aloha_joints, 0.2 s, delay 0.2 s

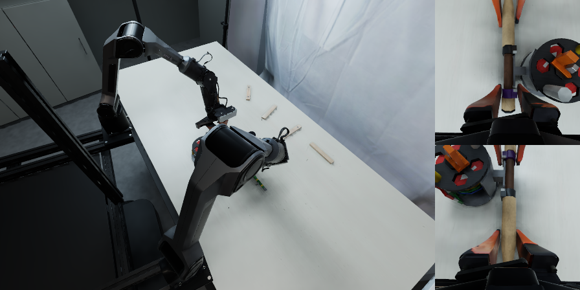R joints 12 115 -61 43 47 -110, 325 -123 29, -2 48 -88, 100 0 -3, 26. L joints -19 117 -70 -37 43 90, 323 38 38, -1 -42 -91, -100 0 1, 28. Camera 14 -423 688, 33 51 -79, 84 -54 1
[-0.326, 2.048, -1.226, -0.647, 0.754, 1.562, 0.28, 0.212, 2.013, -1.073, 0.750, 0.822, -1.919, 0.26]

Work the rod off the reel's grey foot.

[-0.325, 1.993, -1.258, -0.568, 0.819, 1.472, 0.40, 0.216, 1.996, -1.057, 0.744, 0.802, -1.911, 0.00]
